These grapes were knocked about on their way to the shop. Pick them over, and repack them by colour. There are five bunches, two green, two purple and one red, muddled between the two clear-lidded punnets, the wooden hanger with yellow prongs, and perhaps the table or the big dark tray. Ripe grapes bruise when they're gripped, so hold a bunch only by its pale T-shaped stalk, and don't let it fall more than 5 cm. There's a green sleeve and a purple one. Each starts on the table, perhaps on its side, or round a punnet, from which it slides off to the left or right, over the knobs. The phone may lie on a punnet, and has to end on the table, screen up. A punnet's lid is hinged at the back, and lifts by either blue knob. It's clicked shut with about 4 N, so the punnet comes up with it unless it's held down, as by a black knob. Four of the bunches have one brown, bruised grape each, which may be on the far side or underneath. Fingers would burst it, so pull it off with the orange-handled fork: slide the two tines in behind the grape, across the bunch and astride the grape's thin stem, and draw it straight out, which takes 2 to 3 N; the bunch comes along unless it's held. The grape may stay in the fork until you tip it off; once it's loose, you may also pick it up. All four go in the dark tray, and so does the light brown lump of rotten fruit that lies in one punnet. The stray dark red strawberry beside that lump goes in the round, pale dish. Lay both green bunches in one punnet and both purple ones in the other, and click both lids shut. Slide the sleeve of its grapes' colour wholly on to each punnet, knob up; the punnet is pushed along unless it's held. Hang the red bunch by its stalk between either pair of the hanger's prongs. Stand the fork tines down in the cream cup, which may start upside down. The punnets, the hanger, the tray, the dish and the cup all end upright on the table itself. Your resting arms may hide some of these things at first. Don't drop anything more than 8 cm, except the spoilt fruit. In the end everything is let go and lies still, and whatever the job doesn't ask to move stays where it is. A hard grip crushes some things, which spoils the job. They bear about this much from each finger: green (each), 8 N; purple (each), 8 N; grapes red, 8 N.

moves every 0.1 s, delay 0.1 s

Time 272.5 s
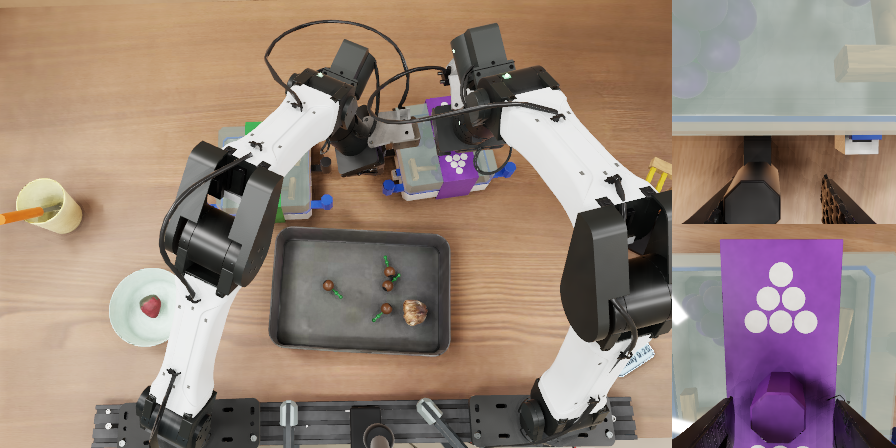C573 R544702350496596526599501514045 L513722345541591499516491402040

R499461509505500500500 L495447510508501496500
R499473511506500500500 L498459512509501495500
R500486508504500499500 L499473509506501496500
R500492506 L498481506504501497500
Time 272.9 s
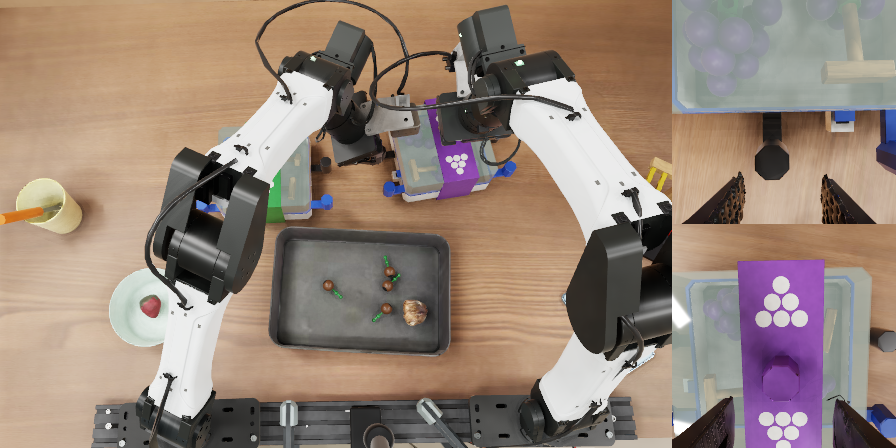C573 R544694351495596529599501514045 L512713346542591501516494401040

R500492506 L498482506504501497500
R500492506 L498483506504501497500
R500493505 L499483505504501497500
R499496504 L501485504503501497500
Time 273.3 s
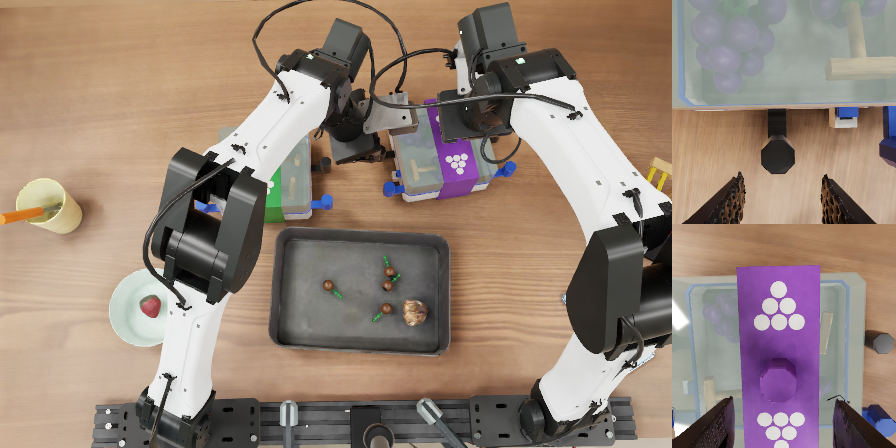C573 R544692352496595530599500514045 L511711347542591503516496401040

R499498502 L502489502502500498500
L501495500
hold
R499502499 L500503499
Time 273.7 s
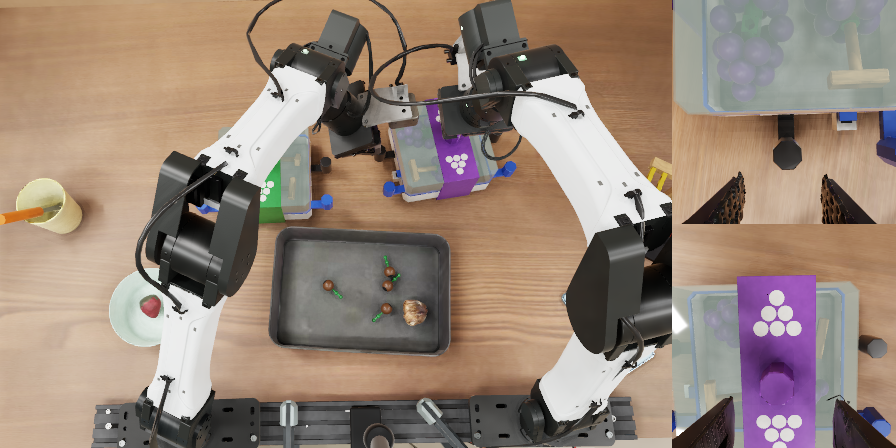C573 R545691352496595531599499514045 L512708348544589505515498401040

R499502499 L500503499
R500502500 L500503499
L500502499
L500502499
R500502499 L500502499
L500502499
L500502499
L500502499
L500502499
L500502499
L500502499
L499502499
L499502499
R509499483502503500535 L485498488501492501540
R519497466505505499535 L470495476502483501540
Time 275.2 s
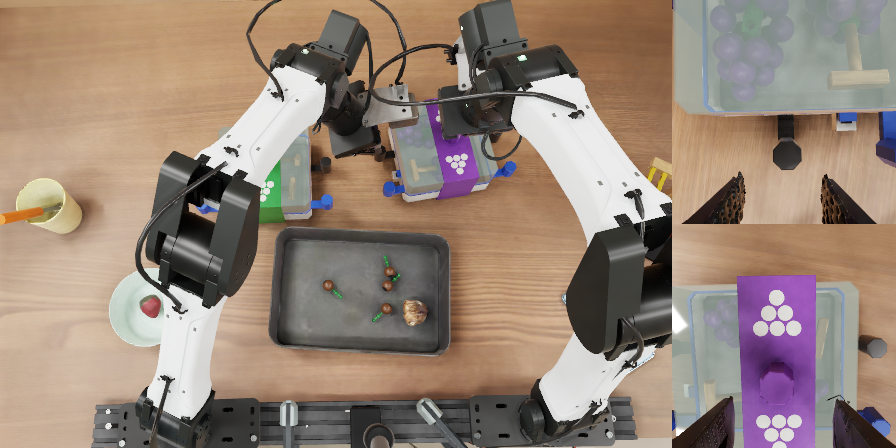C573 R545692352496595532599500514064 L511709347545589506516498401061

R528485445509506499516 L453482463503473500519
R532471437513507499500 L444469460505466498500
R535466430514508500500 L439464456505462497500
R534470426513508500500 L438468453504459497500
